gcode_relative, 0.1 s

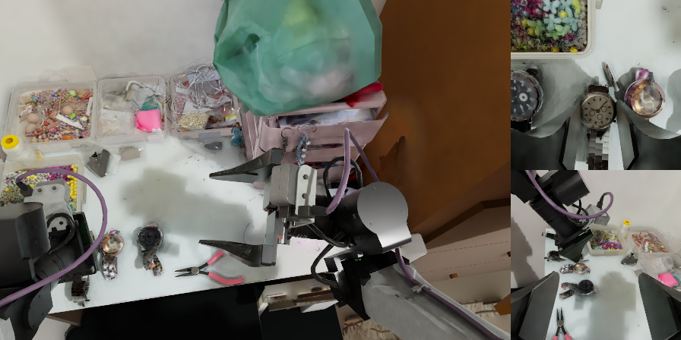R 255 -20 223, 22 97 10, 95 -24 20, 86. L 286 215 26, 65 -2 -76, 3 -100 5, 38. Camera 72 -11 673, 46 -14 -88, -16 -98 8

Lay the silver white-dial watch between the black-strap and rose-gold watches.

T1 G91 G1 X0.0 Y0.0 Z0.0 A0.0 B0.0 C0.0 S87.0
T2 G91 G1 X0.0 Y0.0 Z0.0 A-0.2 B0.2 C0.0 S0.0
